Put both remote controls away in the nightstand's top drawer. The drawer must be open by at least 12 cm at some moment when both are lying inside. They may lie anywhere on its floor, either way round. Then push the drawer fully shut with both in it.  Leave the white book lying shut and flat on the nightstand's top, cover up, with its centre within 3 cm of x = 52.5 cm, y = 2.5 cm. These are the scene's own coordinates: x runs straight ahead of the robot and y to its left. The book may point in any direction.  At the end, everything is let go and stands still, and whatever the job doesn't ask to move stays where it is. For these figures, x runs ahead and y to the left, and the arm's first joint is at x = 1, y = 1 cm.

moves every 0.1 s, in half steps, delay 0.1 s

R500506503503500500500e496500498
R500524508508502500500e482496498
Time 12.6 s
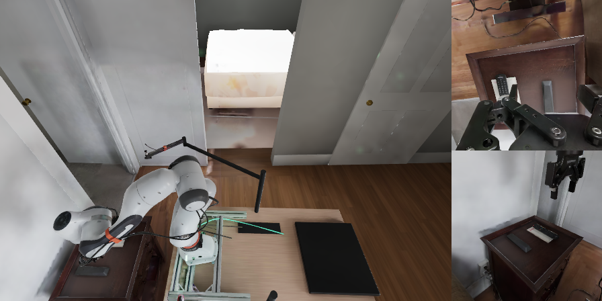C544 R359770364505599514483515403088e467667381

R498552515518504499500e463494496
R498584521527506500500e438490492
R499614517534504501500e414490490
R504636513537500501500e396490488
R513652502537496504500e380494486
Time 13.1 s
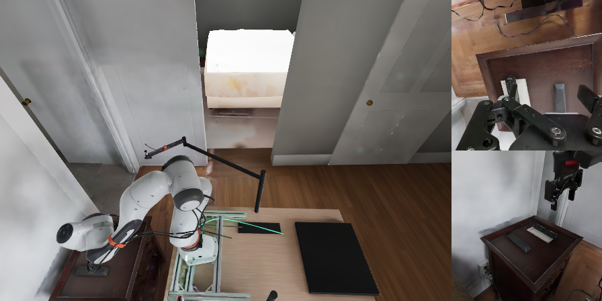C544 R360781368505596528482528406088e460666380

R525662488530492505500e372500485
R538666473522488507500e367508486
R554664458514484506500e367516486
R571656445506482503500e372522488
R586644434497482500500e380526488
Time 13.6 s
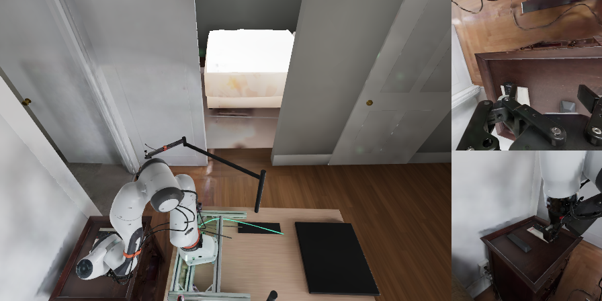C544 R367810365499589545488545411088e439666378

R595626431490482498500e394530489
R593604436486486497500e410528494
R581580449487490495500e428526499
R555552465490494495500e449518501
R529530478492498497500e469512502
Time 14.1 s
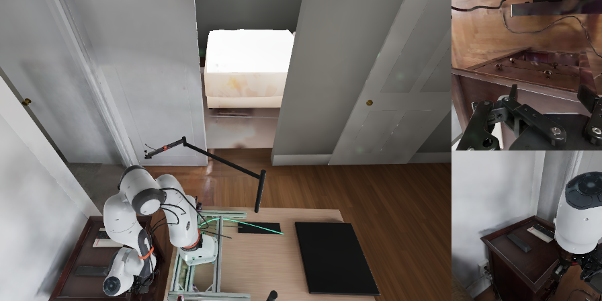C544 R384831354495591542499542409088e422671376

R509514489
R502504496
hold
hold
hold
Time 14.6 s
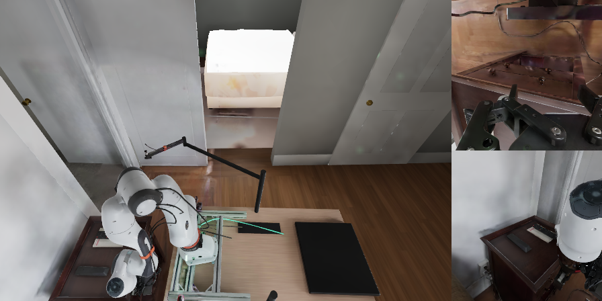C544 R386834352496592539500539408088e419672376

hold
hold
hold
hold
hold
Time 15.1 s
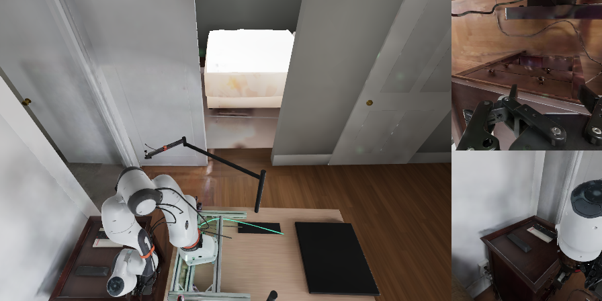C544 R386834352496592538500539408088e419672376

hold
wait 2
R495524510500500503461
R494550517501498504461
R495578524501498504463
R499598525499500501473
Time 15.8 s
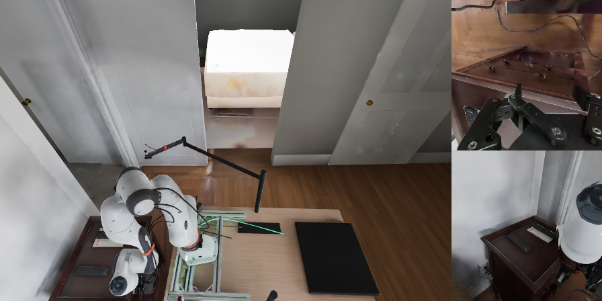C544 R385836354491592539500539408071e416673376

R496604520500502500482
R492610518500502500492
R488612517501500501500
R485610519503500503500
R481612523504498507500
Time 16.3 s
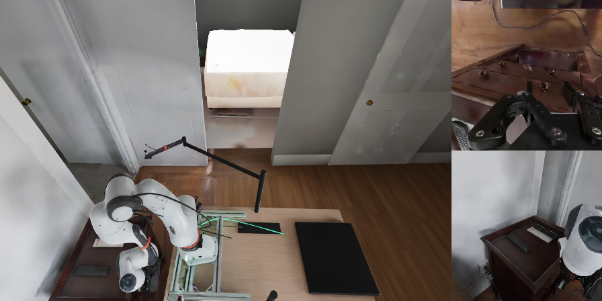C544 R385852359488592537500537407048e398684377

R473612527505496512500
R474590524507496513500
R465590524506494519500
R455590525508490526500
R443578523509486536500
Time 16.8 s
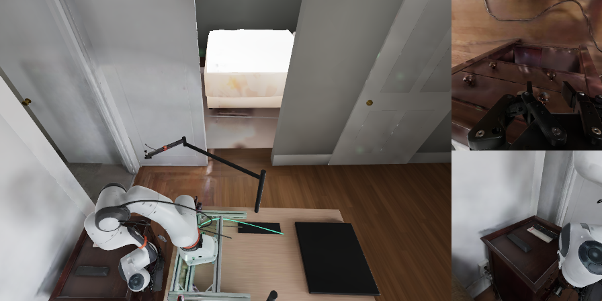C544 R382867362481592535500536407048e385698375

R440568520508486539500
R439548513507484540500
R437534509507484540500
R452520509506490530500
R467514509508494520500
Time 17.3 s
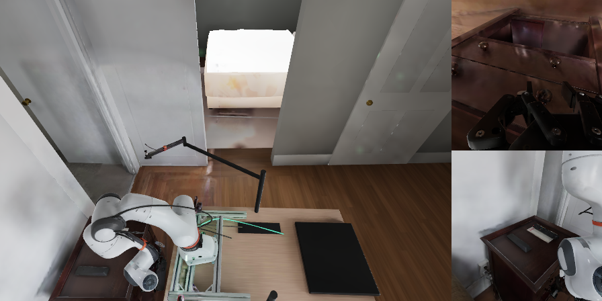C544 R374876364459585533500536407048e380709370

R477508510508496512493
R480506513508496509493
R481506515507498507495
R482506516507498507500
R488506514507498505500
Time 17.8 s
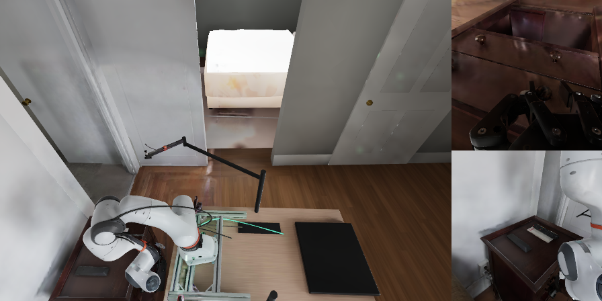C544 R371877364454582533499537407041e379711368

R494506505
R499504501
hold
hold
R501498504
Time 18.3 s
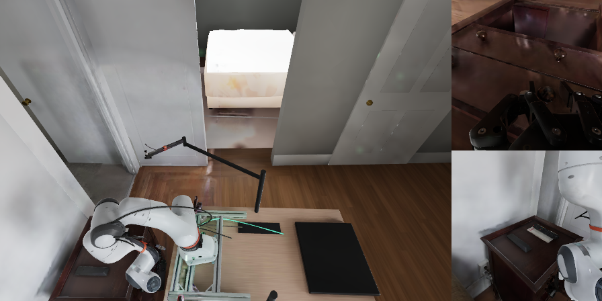C544 R370878365452581534500539408041e379712366

R501496504500502500460
R501496501500502500460
R501496501500502500461
R503496500500500500471
R501494499499500499474
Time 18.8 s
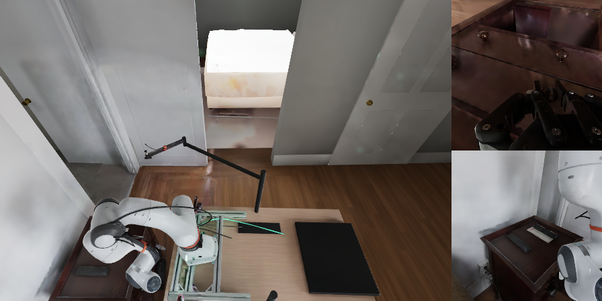C544 R370878366452581535499539408026e379712366

R501494499499500499474
R501494499499500499474
R501494499
R501494499
R501494499
R501494499
R514494498496506487490
R528494498495510474490
R541494497493514463490
R550494498492516456490
R562494497490516454490
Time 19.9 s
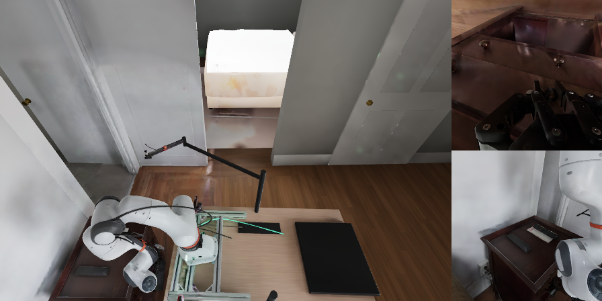C544 R373878366462586536498538407026e379710369

R572494496489514453490
R584494496486512453490
R589492496485510457490
R574492497486506467490
R572492496487504474490
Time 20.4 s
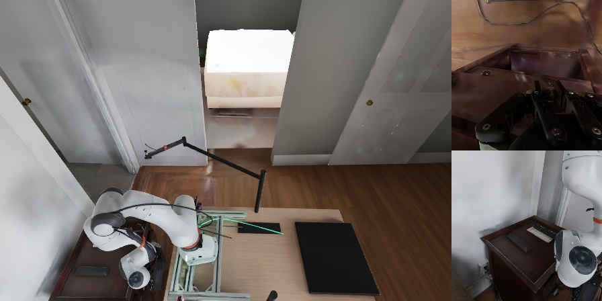C544 R383878365488594532498532405026e378708377

R568492497489502480490
R565492497489500483490
R558492498491500484490
R552492498491498487490
R547492498492498488490
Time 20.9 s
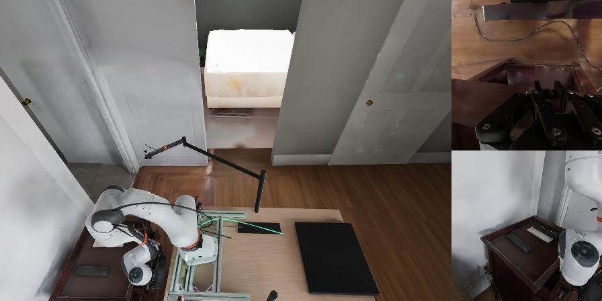C544 R390878365497596527497527404026e378708380

R545492499490498490490
R545492499490498490490
R547492498490498490490
R545492499490498490490
R540492499492498491490
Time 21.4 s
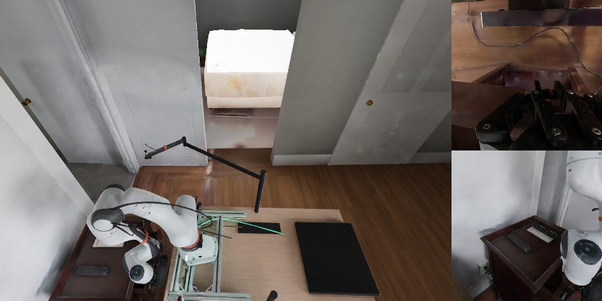C544 R394878365500597525498525403026e378709382

R534492498493498493490
R531492498495498494490
R528492498496498496490
R526492498
R518494499
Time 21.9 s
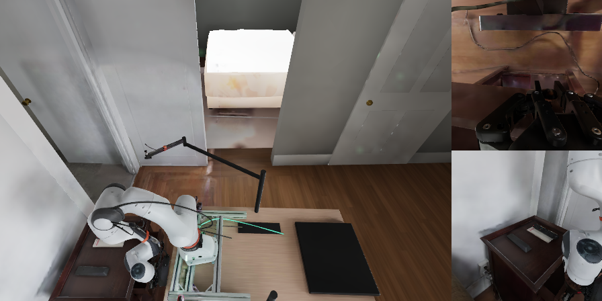C544 R396878365502597522499522403026e377709383

R516494499
R516494499
R516494499
R516494499
R507488499500500497514
R500484500500500497514
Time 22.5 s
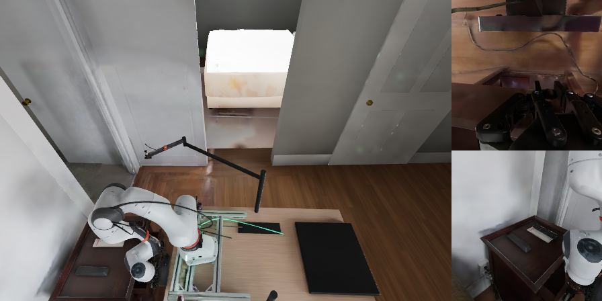C544 R397878365502598522499522402026e378708384

R501460499500500497514
R496438501501498501507
R487408504504498504500
R476384503505498509500
R457370504505496514478
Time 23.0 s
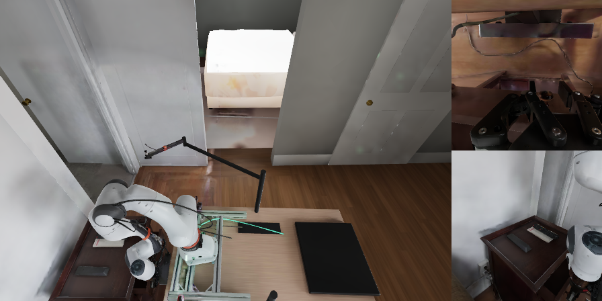C544 R400870364506598519499520402040e383701384

R445362505505494520478
R419400510505492528481
R398438510506492536491
R402470509504492531500
R406494505505496528500
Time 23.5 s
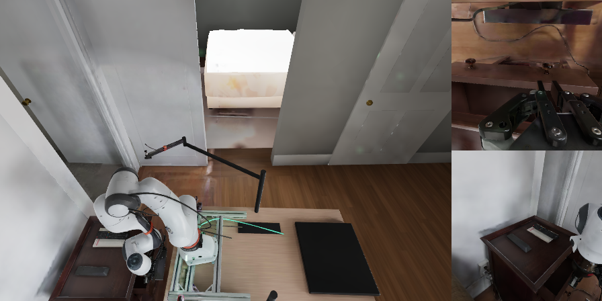C544 R393852364494598519500519402018e399683383

R406506505506496527500
R419522501506498524500
R434536496503498521500
R451564494502500514500
R458588493502502511500
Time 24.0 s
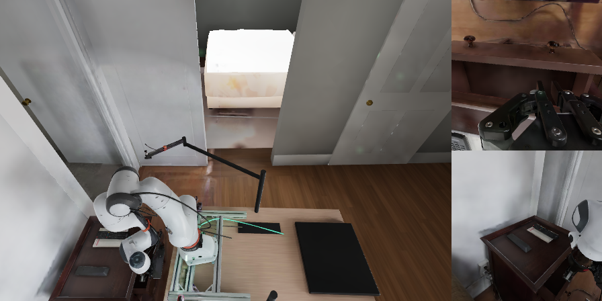C544 R385851365482596520501520402018e399683383

R464592490501502507500
R467588487501504504500
R471570486501504501500
R474550486501504501500
R499538487499506487500
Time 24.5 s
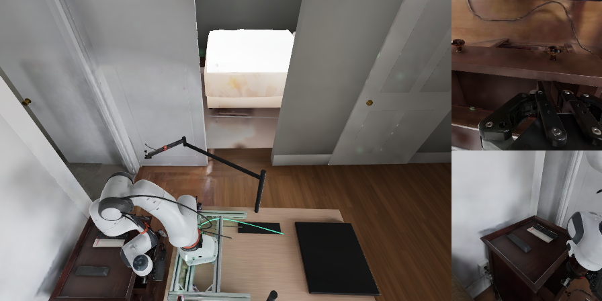C544 R385861366482596520500520402018e390691384

R527538488497508473500
R554538488497508465500
R574538489496506463500
R561538490495504472500
R564536490495504474500
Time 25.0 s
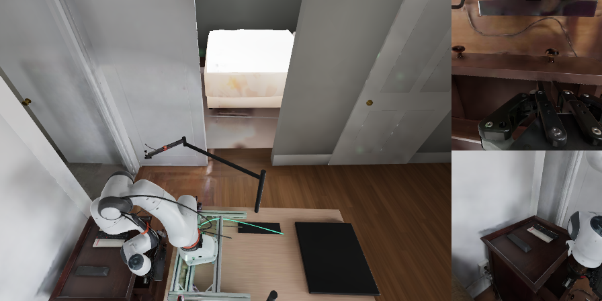C544 R390861366494598518499518402018e390691385

R560536488497502476500
R556536489498502477500
R547534489498502480500
R540534490498502483500
R531534493499502484500
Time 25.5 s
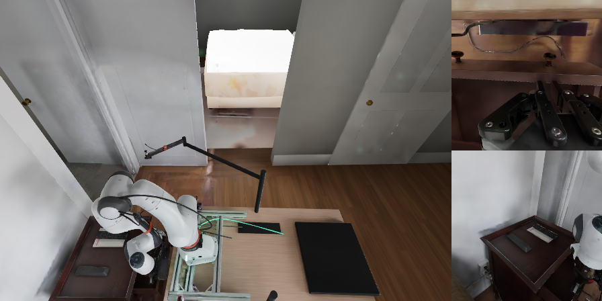C544 R400861365504599515499515401018e389692386

R500500500500500500500
R500500500500500500500
R490500501
R484500501
R474502502
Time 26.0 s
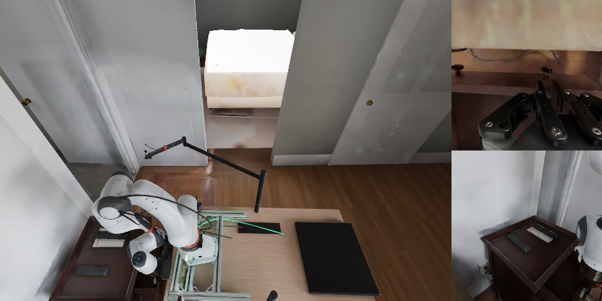C544 R407861364509599514500514401018e389692387

R469502502501500507500
R467502500501500507500
R467504500501500507500
R469504499503500506500
R476504498
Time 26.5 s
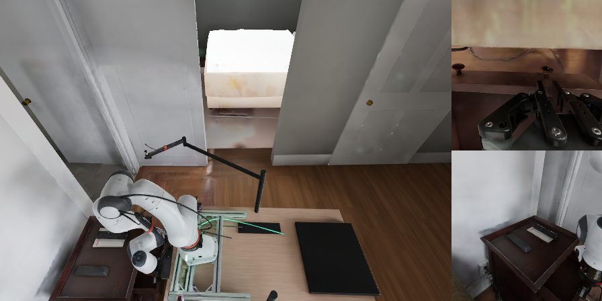C544 R405860364508599514499514401018e389692387

R486506499
R494504500
R500504503
R503504503
R503504503
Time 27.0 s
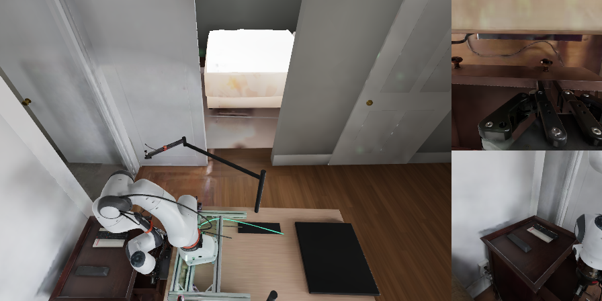C544 R403860364506599514499514401018e389692387

R504504502
R506504500
R506504500
R506504500
R504502499
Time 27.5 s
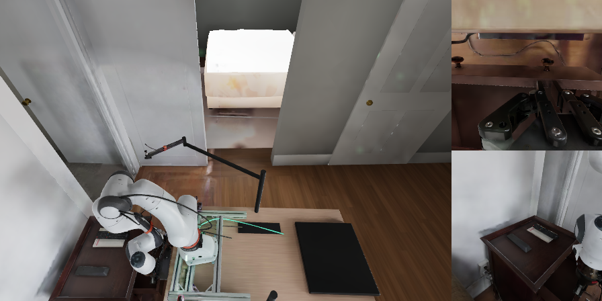C544 R402861364506599515499515401018e389692387

R504502499
hold
hold
hold
hold
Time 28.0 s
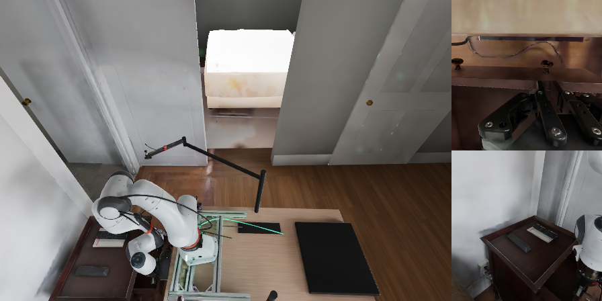C544 R403861364506599515499515401018e389692386

hold
R494490500
R492482500
R470476500500500503500
R449470498
R431476499500500508500
R421482497498500510500
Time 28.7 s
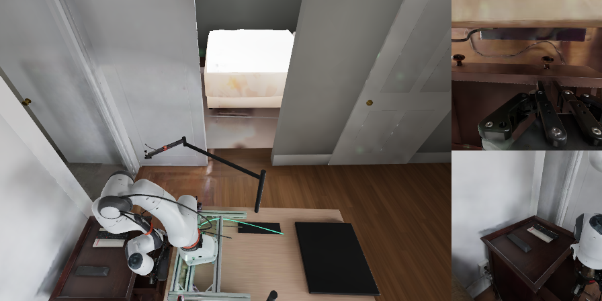C544 R400860364507598516499517401018e390691386

R434504499497498508500
R448522499497498506500
R469536499
R486548499
R499544501
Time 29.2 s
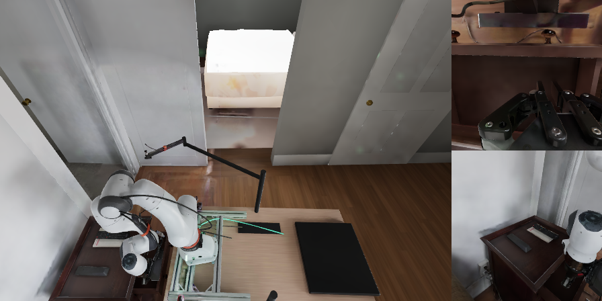C544 R390861364503599516500516401018e389692386

R506538500
R517524501499504499500
R523514501497504497500
R528506501499504496500
R531502501499504496500
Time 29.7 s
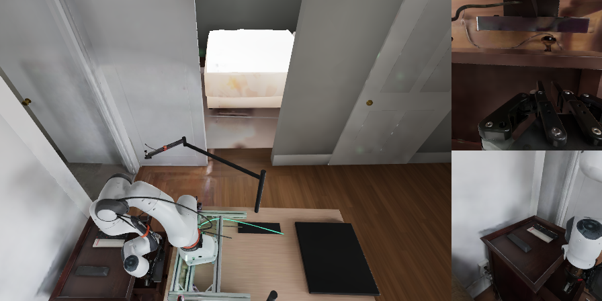C544 R393866364505599516501516401018e385697387

R534500501499504496500
R531498501499504496500
R528498501499506496500
R525498501497506497500
R524496499497506497500
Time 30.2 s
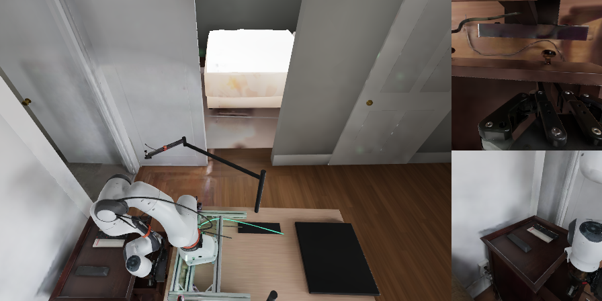C544 R398867364508598516501516401018e384698387

R524496499497506497500
R530496500497506494500
R528496498497506494500
R528496498497504494500
R528496498497504494500
R528496498499504496500
R528496498499504496500
R528496498499504496500
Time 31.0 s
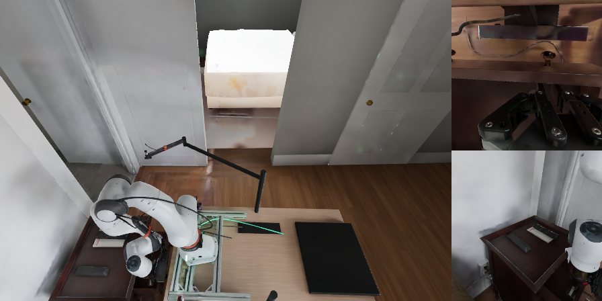C544 R399867364509598517500517401018e384698387

R526496498497504497500
R517498498
R509498497
hold
hold
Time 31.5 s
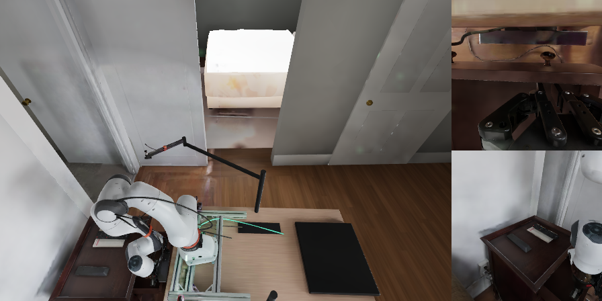C544 R402866364511598516499517401018e384698387

hold
hold
R472484499497500500540
R446470498496500501540
R434426499491498503540
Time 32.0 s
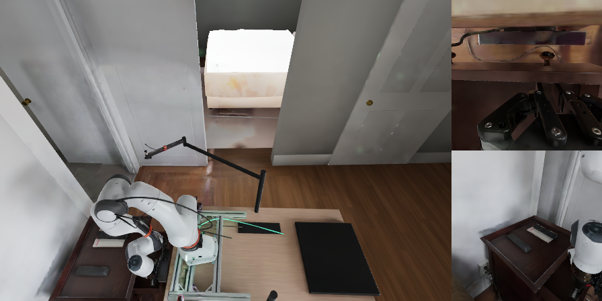C544 R402866364512598515498516401025e385697387

R425384504490496507540
R417354514488494511539
R434376523494494514530
R436370534495492515521
R437394547495492513512
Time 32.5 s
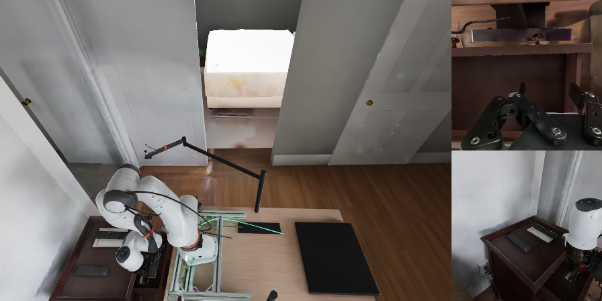C544 R393851362513599507496508400071e399683389

R426408555497492511500e630424516
R417420569498494513500
R437444558501494510500
R438462563503494509500
R434474564503492506500
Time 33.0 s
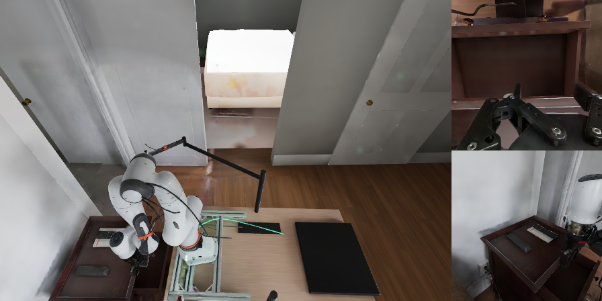C544 R382838368508600503495503400078e416672393

R421480571503494506500
R430484557503494506500
R424484557504494504500
R420488561503494503500
R410488570503494503500
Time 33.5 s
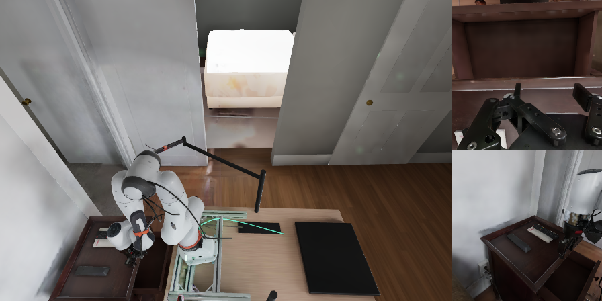C544 R373835378504600502496502400078e418672395

R426492558
R424496559
R423498561500496500500
R411498569
R426498558
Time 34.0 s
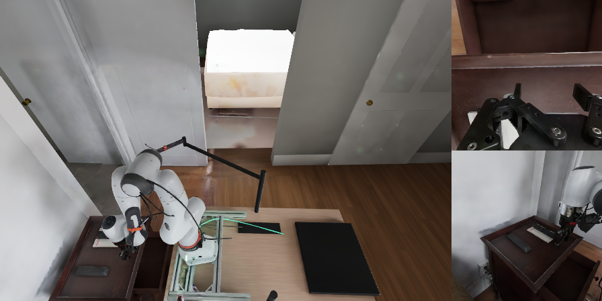C544 R361834387501600502496503400078e417673399

R424500559
R421498562499496499500
R411496569499496501500
R426496558
R426498561
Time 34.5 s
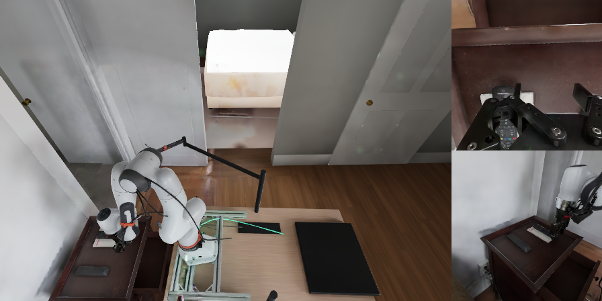C544 R350833396500600502495502400078e414675405

R421498562499496499500
R411496572
R424496559500496500500
R427502557
R436508551
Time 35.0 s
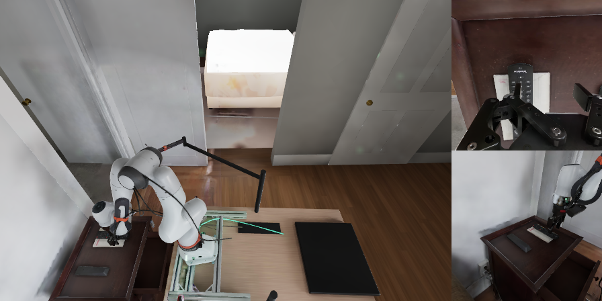C544 R339833405498600501494501400078e411679411

R439510551499496499500
R440508550
R452506542
R459510535
R465512530
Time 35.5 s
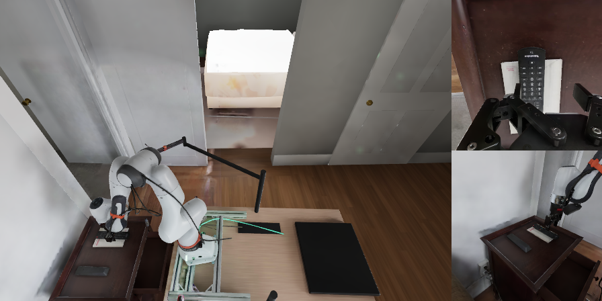C544 R332835411497600500494500400078e407683415

R469512529
R469512529504494499500
R469512529504494499500
R469512529504494499500e485522519
R468510527504494499500
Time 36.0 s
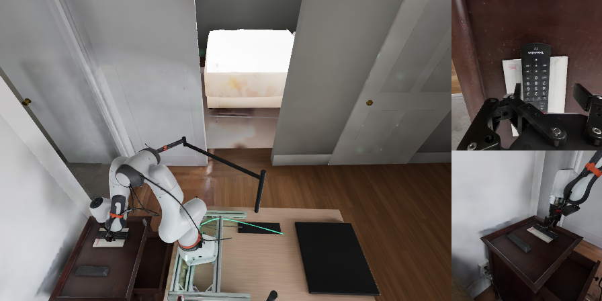C544 R330838412498600499494499400078e405685418

R472506526504494499500
R475502526
R479498525
R479494525
R482492525
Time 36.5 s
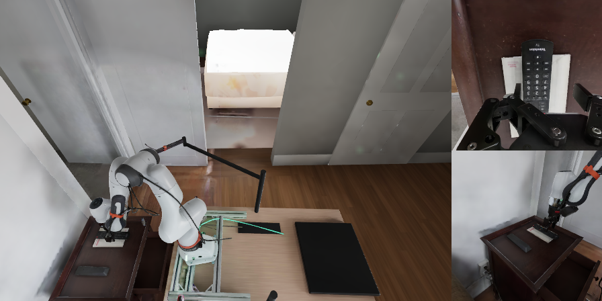C544 R329840413498600498495498400078e403687419

R482492525
R484494521
R488496514
R494500505
hold
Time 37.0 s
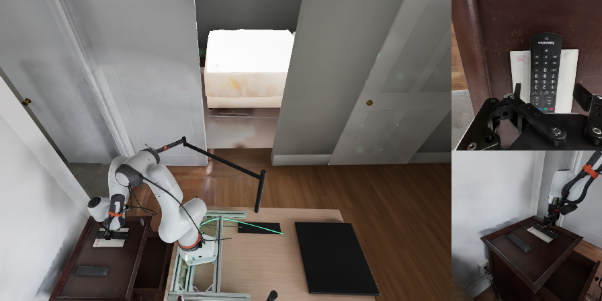C544 R326839416498600501496501400078e403688419

R502500496
R502500496
R502498496
R500498497
hold
